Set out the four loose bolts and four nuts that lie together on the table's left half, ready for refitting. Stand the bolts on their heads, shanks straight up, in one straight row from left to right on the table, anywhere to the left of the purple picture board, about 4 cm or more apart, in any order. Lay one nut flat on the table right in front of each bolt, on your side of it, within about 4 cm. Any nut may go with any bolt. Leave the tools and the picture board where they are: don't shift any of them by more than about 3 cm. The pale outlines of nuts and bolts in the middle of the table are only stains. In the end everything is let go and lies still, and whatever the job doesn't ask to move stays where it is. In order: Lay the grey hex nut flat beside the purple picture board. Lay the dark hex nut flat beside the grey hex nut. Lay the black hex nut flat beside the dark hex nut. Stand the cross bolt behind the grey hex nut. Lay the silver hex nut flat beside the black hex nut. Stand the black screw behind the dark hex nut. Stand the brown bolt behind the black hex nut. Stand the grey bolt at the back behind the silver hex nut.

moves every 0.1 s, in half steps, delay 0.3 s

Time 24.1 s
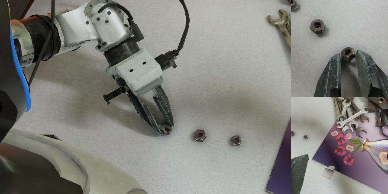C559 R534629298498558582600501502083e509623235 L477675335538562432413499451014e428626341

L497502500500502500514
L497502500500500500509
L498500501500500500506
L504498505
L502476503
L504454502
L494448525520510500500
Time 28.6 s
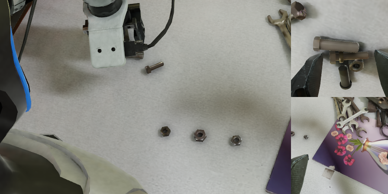C559 R534629298498558582600501502083e509623235 L460676373500600500400500500051e431611347

L499500498500500500461
L500498500500500500461
L500476500499500498461
L500454500
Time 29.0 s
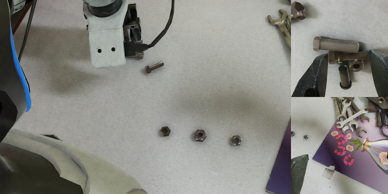C559 R534629298498558582600501502083e509623235 L460676373500600500400500500040e431611347

L505456491498496497490
L511468481498492497490
L511482466500480497490
L508484455500470497490
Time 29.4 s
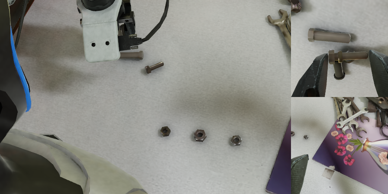C559 R534629298498558582600501502083e509623235 L458673374498600500400498499040e429609347

L509494440500460497490
L508502430499456496490
L506512437501458494490
L506518447502464496490
